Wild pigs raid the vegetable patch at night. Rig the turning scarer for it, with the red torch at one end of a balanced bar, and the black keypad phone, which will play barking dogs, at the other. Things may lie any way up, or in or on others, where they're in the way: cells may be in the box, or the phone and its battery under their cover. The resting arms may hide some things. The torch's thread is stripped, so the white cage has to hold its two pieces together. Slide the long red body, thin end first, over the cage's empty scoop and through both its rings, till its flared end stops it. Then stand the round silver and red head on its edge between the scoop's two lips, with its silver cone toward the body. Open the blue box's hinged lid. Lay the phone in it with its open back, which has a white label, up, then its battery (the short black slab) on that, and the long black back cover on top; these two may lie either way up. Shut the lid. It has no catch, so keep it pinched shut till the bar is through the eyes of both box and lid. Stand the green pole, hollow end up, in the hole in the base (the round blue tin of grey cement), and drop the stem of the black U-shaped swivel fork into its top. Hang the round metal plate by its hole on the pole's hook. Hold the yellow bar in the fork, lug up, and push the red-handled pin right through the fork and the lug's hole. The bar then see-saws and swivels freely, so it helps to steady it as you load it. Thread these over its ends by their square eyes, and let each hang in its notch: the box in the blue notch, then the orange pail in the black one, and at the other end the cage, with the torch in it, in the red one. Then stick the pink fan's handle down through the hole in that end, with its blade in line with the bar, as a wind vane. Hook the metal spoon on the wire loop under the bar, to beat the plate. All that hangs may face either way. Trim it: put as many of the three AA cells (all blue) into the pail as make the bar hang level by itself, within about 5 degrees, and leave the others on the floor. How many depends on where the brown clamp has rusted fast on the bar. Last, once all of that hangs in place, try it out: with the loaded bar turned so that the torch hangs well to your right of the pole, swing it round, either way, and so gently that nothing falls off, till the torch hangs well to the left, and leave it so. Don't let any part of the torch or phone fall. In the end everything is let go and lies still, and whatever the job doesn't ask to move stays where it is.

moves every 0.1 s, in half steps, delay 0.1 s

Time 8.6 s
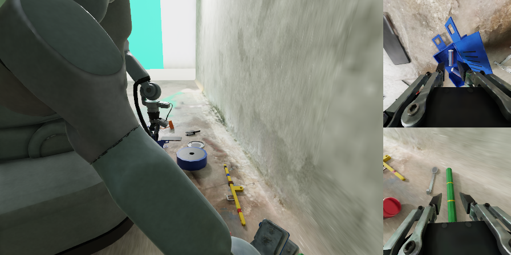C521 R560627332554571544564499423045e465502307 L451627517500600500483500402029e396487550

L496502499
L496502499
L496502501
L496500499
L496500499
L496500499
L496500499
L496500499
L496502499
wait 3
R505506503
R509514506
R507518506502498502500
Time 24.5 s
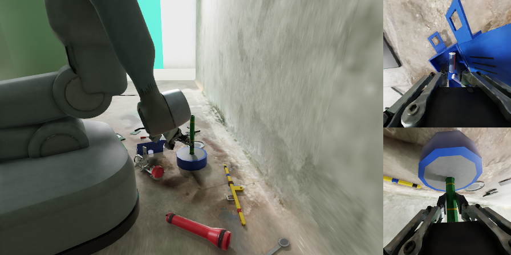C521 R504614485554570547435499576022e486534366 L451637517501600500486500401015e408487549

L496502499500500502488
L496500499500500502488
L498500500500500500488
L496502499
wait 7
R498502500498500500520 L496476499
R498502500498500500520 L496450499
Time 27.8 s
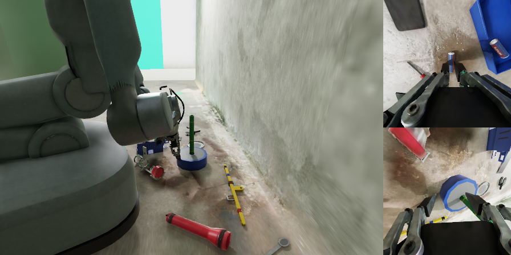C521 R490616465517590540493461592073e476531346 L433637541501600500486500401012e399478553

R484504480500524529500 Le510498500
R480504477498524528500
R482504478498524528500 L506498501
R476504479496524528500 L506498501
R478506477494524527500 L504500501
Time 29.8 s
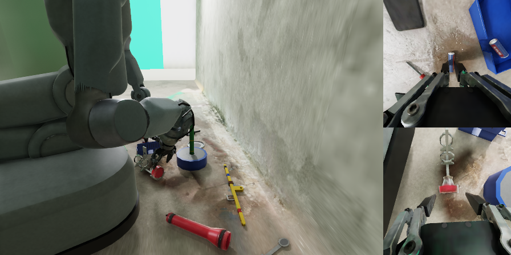C521 R470621447471591530569498573073e461532342 L432638540501600500486500401013e400477553

hold
hold
hold
L500500500500498500514
L500500500500498500514
L500500500500500500511
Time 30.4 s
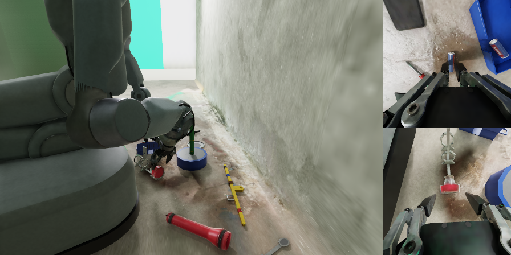C521 R469621446470591529569499572073e461532341 L432638540501600500486500401017e400477553

hold
hold
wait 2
L500470500
L500440500
L507442485500486500500
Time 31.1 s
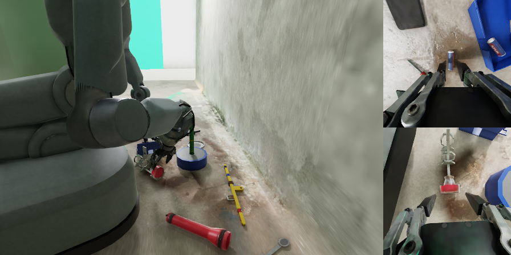C521 R469621446470591530569499572073e462532341 L432634541500600500486500401024e398476553

L510460463500474500500
L511480449498466500500
L509492447498462500500
L505498446498462500500
L505500448498462500500
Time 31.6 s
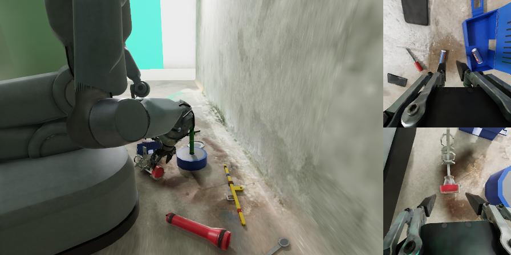C521 R469621446470591530569499572073e462532341 L433627534500600501511501401024e393473554

L505500448498462500500
L507500448498464500500
L505498464498480500500
L504498470498482500500
L504500470500476500500
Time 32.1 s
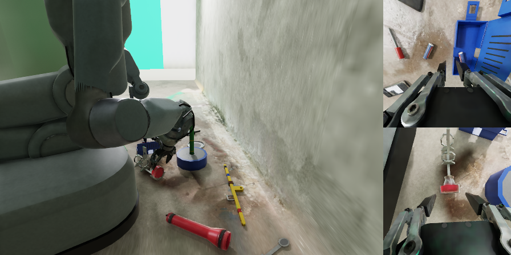C521 R469621446470591530569499572073e462532341 L434627523500600500543500410024e392477553

L505500464498478500500
L503500476498488500500
L502498482500490500500
L502498482500488500500
L505500477498488500500
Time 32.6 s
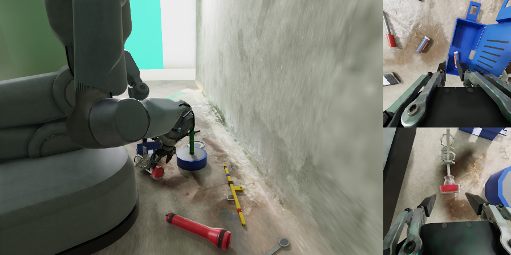C521 R469621446470591530569499572073e461532341 L435627519500600501555501417024e392479552

L502500480498488500500e491514494
L502498480498488500500e491514494
L500498482500486502500
L500500488500492500500
L504500491
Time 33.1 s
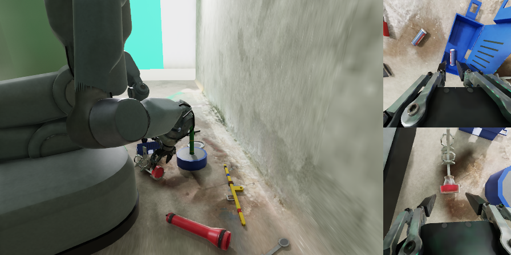C521 R469621446470591530569499572073e461532341 L435627514499600500565501424024e391482551

L501498496
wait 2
L502506498
L502514498
L500520498
L500522500502498498500
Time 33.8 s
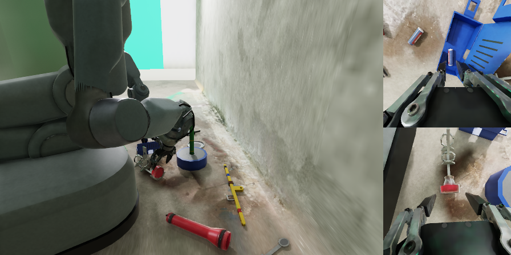C521 R469621446470591530569499572073e461532341 L436629513500600500565500424024e392483551

L500522500
L498522500500500498500
L500514500
L496512501
L498514500
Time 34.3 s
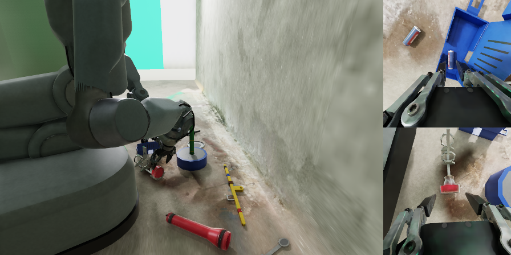C521 R469621446470591530569499572073e461532341 L436633513501600501566500425024e394486550

L498516500
L498516500
L498516500
L498512500
L498506500500500498475
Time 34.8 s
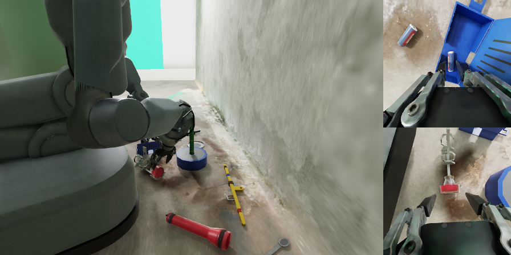C521 R469621446470591530569499572073e461532341 L436637513502600501566500425024e395488549

L498502500500500498475
L496500499500500500485
L494500499500500502488
L494500499500500502488
L496500499500500500488
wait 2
L496500497
L496500497
hold
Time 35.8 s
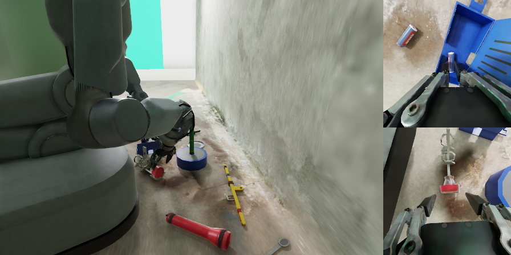C521 R469621446470591530569499572073e461532341 L436637513502600501566499425013e394487549

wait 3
L498472502
L498442502
L490422516
L483414525
L465442540
